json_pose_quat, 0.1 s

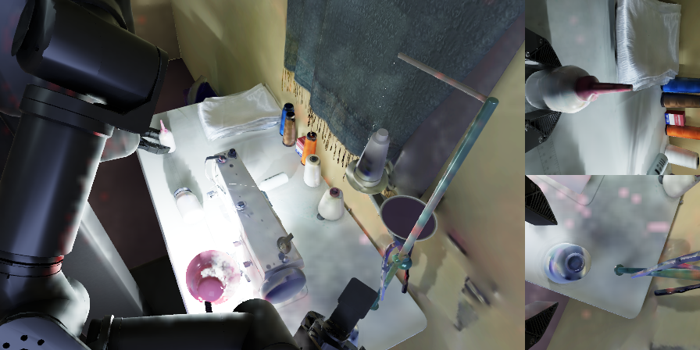R 265 -484 147, 47 22 -85, 42 -91 0, 84. L 98 341 23, 82 -21 -53, -25 -97 -1, 47. Camera 25 -638 910, 27 60 -75, 91 -41 0
{"right": {"position": [0.265, -0.484, 0.147], "rotation": [0.060, -0.940, -0.208, -0.264], "gripper": 0.084}, "left": {"position": [0.098, 0.341, 0.023], "rotation": [0.059, 0.867, -0.113, 0.481], "gripper": 0.047}}

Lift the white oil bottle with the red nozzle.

{"right": {"position": [0.265, -0.485, 0.147]}, "left": {"position": [0.091, 0.340, 0.055], "rotation": [0.062, 0.867, -0.119, 0.480], "gripper": 0.003}}
